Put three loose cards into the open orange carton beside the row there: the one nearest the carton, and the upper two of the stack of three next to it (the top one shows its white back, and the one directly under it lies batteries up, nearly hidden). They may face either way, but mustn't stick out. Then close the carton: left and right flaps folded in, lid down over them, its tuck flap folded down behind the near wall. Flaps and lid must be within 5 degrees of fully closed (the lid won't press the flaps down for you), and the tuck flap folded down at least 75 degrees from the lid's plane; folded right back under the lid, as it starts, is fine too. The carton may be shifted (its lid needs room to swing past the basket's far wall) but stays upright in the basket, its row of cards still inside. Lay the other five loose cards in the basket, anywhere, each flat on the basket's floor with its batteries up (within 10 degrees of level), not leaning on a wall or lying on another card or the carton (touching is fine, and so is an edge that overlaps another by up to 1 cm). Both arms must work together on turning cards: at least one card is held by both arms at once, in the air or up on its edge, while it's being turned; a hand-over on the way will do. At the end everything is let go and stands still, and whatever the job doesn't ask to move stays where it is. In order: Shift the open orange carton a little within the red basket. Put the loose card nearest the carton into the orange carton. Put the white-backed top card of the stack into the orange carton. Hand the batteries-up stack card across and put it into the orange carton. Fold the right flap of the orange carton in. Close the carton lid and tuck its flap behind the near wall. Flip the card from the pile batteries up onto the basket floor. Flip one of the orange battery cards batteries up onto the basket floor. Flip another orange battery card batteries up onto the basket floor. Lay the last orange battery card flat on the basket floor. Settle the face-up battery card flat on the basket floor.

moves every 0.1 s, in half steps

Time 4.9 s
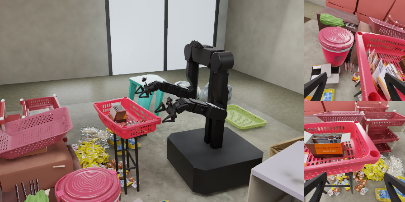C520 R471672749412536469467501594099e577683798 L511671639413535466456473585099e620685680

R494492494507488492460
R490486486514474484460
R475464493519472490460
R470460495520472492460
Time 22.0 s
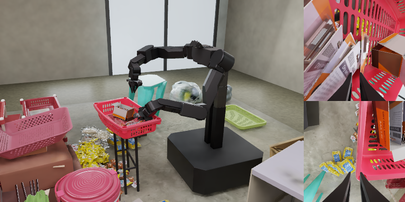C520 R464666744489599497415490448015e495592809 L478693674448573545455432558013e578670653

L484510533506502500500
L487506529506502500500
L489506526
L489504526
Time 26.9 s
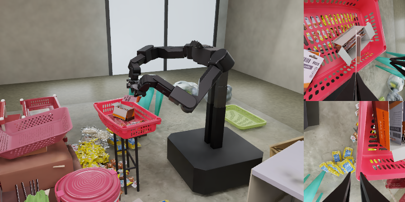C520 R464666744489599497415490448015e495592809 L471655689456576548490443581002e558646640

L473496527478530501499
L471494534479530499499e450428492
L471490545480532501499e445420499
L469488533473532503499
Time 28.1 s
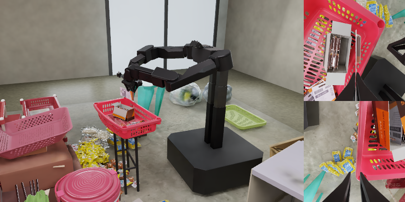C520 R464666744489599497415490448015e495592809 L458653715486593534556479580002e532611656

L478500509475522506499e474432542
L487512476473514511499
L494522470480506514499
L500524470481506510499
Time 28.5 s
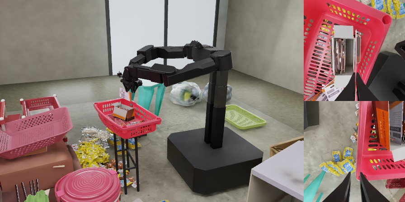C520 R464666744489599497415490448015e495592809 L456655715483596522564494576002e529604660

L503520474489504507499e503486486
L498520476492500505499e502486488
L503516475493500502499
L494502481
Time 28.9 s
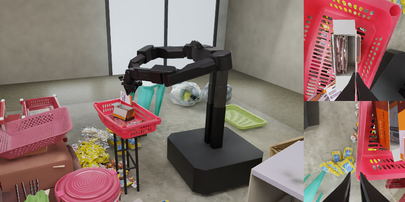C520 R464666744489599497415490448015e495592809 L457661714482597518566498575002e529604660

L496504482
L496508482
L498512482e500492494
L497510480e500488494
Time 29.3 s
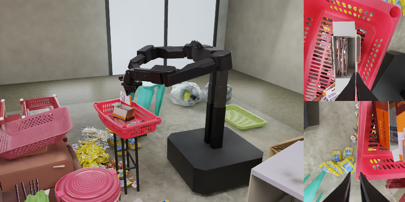C520 R464666744489599497415490448015e495592809 L457663714481596519566498575002e529604660

L499504478
L492490480
L492486482
L492488482
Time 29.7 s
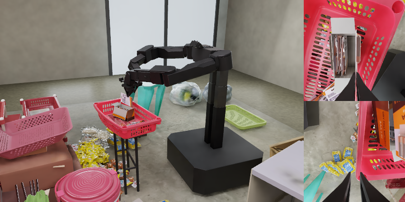C520 R464666744489599497415490448015e495592809 L457664714482597518566499575002e529604660

L493488483
L495492485
L497494490
L497494490
L497494490
L497494490
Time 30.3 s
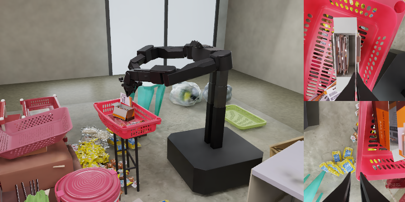C520 R464666744489599497415490448015e495592809 L457663712481597517566500575002e529603659

L497494490
L496496492
L498496499
hold
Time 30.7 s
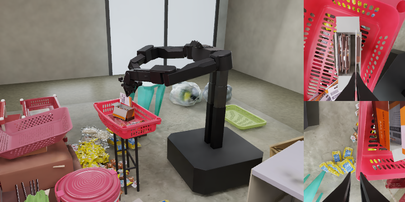C520 R464666744489599497415490448015e495592809 L456663711481597517565500576002e529603659

hold
L502510501
L503518499
L503518497
L505524493
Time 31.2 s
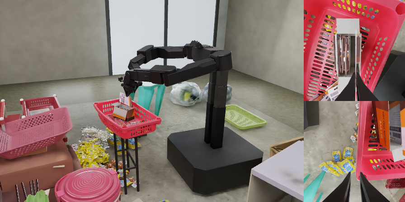C520 R464666744489599497415490448015e495592809 L456663712479596518565500576002e529603659

L505528493
L505530491
L507532492
L509536493495500496499
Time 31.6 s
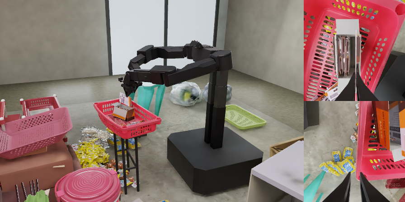C520 R464666744489599497415490448015e495592809 L456664712479596519566500575002e529603659

L507538492495500496499e499506508
L505534491495500496499e497506508
L506526494496498494499
L504518501
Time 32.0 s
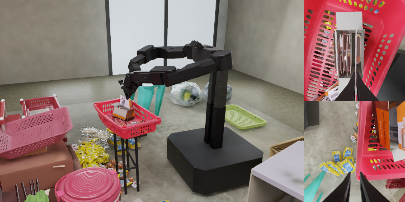C520 R464666744489599497415490448015e495592809 L456667710480597515566501576002e529603659

L502516505
L504516506
L506514506
L505514508
L505514508
L505514508
L505514508
L505514508
L505514508
L505514508
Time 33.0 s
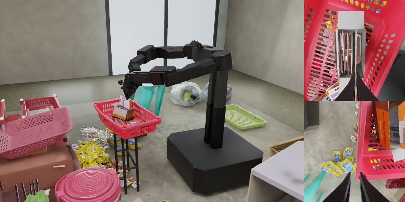C520 R464666744489599497415490448015e495592809 L456668709480597515565501576002e529603659

L505514508
L505510510
L504506508
L501502504
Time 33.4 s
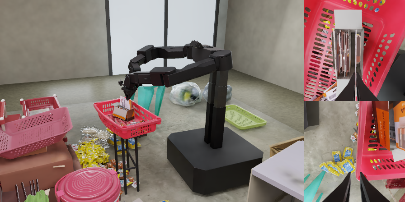C520 R464666744489599497415490448015e495592809 L457669710481597516565500576002e529604660

hold
hold
L499512497
L496522494497500497499
L497536497496500494499
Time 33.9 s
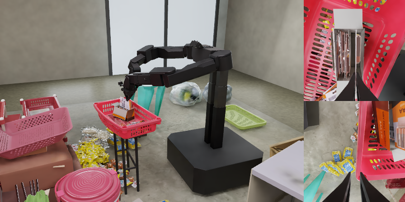C520 R464666744489599497415490448015e495592809 L456671710482597516565500576002e529605661

L496542499494498494499
L501550503492500493499
L502552505491500495499
L502548507491498497499
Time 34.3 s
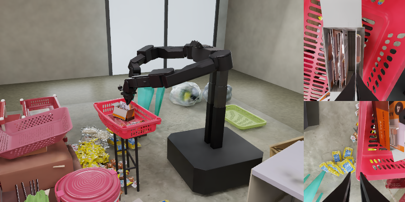C520 R464666744489599497415490448015e495592809 L457680712487598513565499576002e528609668

L504544506493500495499
L502532501494500498499
L501522496494498500499
L501512496
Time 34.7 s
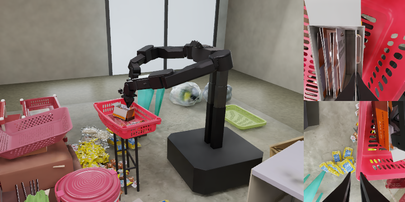C520 R464666744489599497415490448015e495592809 L457685713489599511564499576002e527611672

L499506497
R502496484491496512508 L499504497496502501514
R503492469483492524508 L499504496496502501507
R518492462477488523505 L502480494497502501505
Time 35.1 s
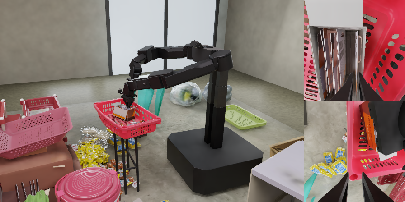C520 R462664738477597489419474447023e496594811 L457685713489599510564499577009e527611673

R524502470479488524500 L502458494
R523500472479488524500 L499438496
R524496468479486524500 L494426487
R521496471482490521500 L505438462507506511540
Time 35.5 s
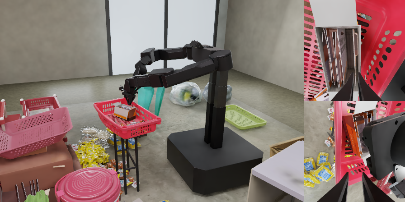C520 R463663731459587473430451447023e498599816 L459678714489599510566500575014e528608667

R521500478486492516500 L522462438514512516540
R515500482488492517500 L540484412512514515540
R513502494493494508500 L524488439507508509540
R513502492490494509500 L526488456505510510540
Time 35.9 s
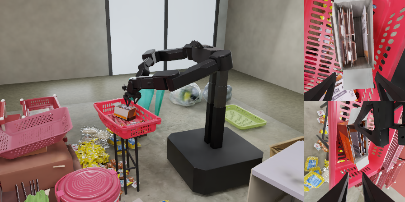C520 R464662727451580464439439449023e499603818 L464675701482597518570499571076e535608648

R507496486486494516500 L532486465507514515525
R516504486488494515500 L540492442508512513510
R516504485488494515500 L531508420497496508500e548520426
R513500481486492516500 L525514430490488505500e538522448
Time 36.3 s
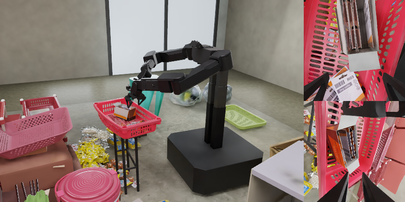C520 R464660722443568454450427453023e500606818 L469675691476595520572504570093e541609637

R513500488490494511500 L521514465487482502500
R514506497496496505500 L513514469477476500500
R508502503e507516509 L510516465477476500500
R507504505e505514508 L512522468475476497500
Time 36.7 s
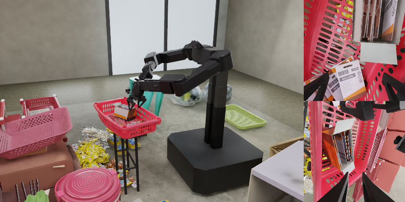C520 R465660720441564451455423455023e500609819 L470677684474597501556514582093e542611636

R505504504 L512524468475476497500
R505504504 L508522477475478497500
R505502504 L508524484480482497500
R505502504 L502526488484486498500
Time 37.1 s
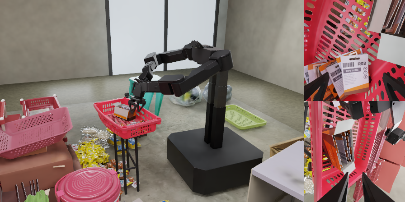C520 R465660720441564451454423455023e501609819 L472681679478596484542524587093e540612639

R505502504 L502524484487490500500
R505502504 L499522485491494501500e490490511
R505502504 L497518486496498501500e490486509
R502504505 L500512489496500499500
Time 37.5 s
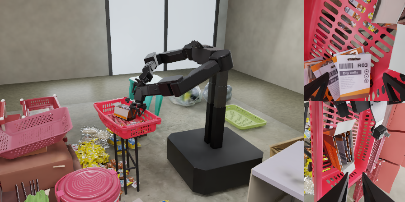C520 R466660720441564450455423455023e501610819 L474688677480596478539528588093e539613641

R501504504 L487498489497496503500
R499502504 L490496492
L489498496
L491502495e493488508
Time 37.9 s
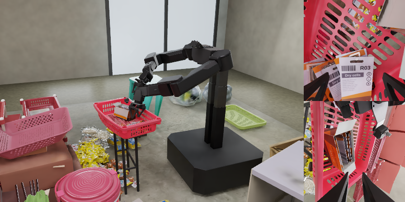C520 R466660721441564450454423455023e501610819 L472689676480595478537529588093e539613642

L493500495e494486506
L496494494
L493492495
L493490495
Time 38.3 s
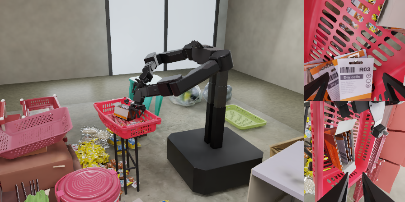C520 R466660721441564450454423455023e501610819 L472690676480595478538529588093e538613643

L495490496
L495490496
L495490496
L495490496
L495490496
L494490498
L494490498
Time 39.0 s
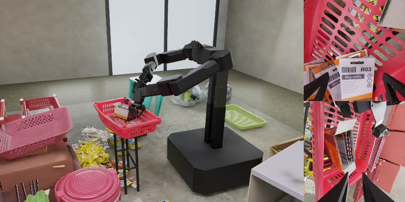C520 R466660721441564450454423455023e501610819 L472689675480595477538529588093e538612643

L498494499
hold
hold
hold
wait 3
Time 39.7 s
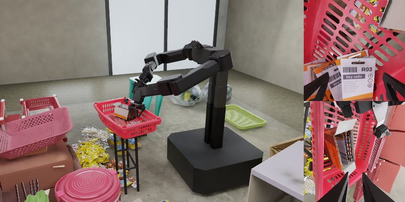C520 R466660721441564450454423455023e501610819 L472689675479595477537530588093e538612643

hold
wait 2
L494516500497500497500
L487530500494498494500
L488526504495496496500
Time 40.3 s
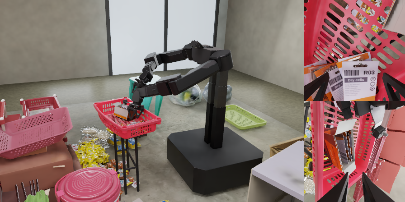C520 R466660721441564450454423455023e501610819 L470690675481595474537531587093e537612645

L494528506
L497532501499500497500
L503540499
L508536507
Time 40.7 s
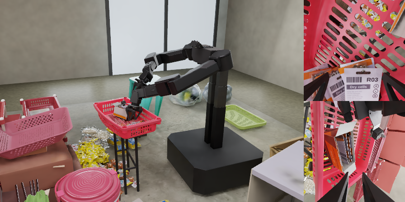C520 R466660721441564450454423455023e501610819 L467692673480594473536533587093e535613648

L510534508
L507532505
L507534505
L509534505
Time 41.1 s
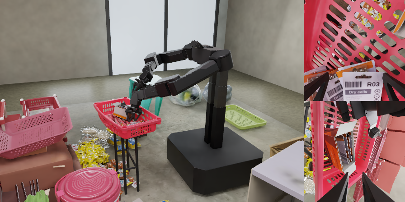C520 R466660721441564450454423455023e501610819 L467695673481594473536532587093e535614649

L510530508
L508528507
L510526508
L510524508
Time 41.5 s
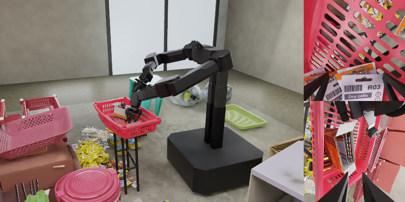C520 R466660721441564450454423455023e501610819 L467696673481594473536532587093e535615649

L512522509
L510520508
L512520509
L512520509
L512520509
L512520509
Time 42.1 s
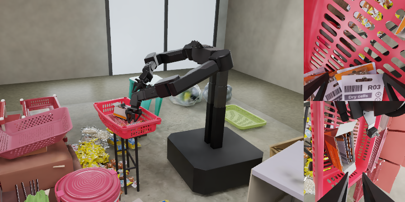C520 R466660721441564450454423455023e501610819 L467696673481594473536532587093e535615650

L512522509
L508516507
L502508505e495498509
hold
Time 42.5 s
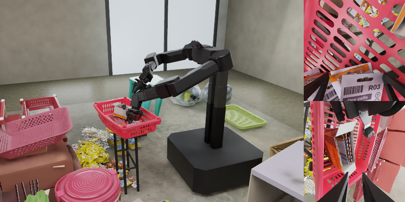C520 R466660721441564450454423455023e501610819 L468699674482595474537531588093e535616650

hold
hold
hold
hold
hold
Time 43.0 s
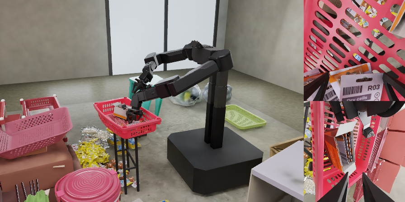C520 R466660721441564450454423455023e501610819 L468699674482595474537532587093e535616651

hold
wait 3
L499500496501500498470
L499500496501500498470
L498498493497498501482
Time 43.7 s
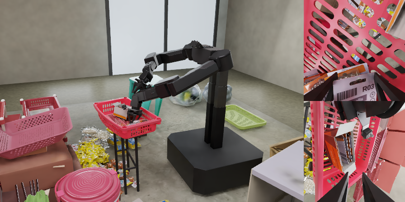C520 R466660721441564450454423455023e501610819 L468699675482595474538531587062e535616651

L499498491
L498498493
L498498493
L499498496
L498498493
L499498496
L498498493
R505490510487492506500 L494480481
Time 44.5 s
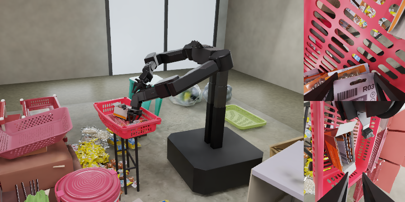C520 R466660720441562448456422456023e502610821 L468699675482595474538531587062e535615651

R508478520477484511500 L493464468
R514480537475484510500 L487442466506502502500
R517476530474484514500 L476420461512502507500
R521478518477484511500 L467408473518504509500
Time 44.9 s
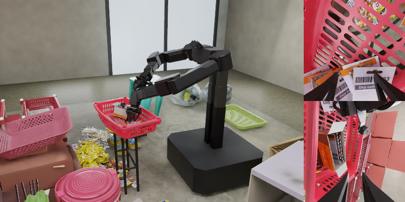C520 R467655726443545431469411467023e508610832 L467692669483596478540527587062e536610646

R521482514480484508500 L465408496524506511500
R513480511482488508500 L468416506522506510500
R509488499485492512500 L473416505523508508500
R510494484486494514500 L470414502522508510500
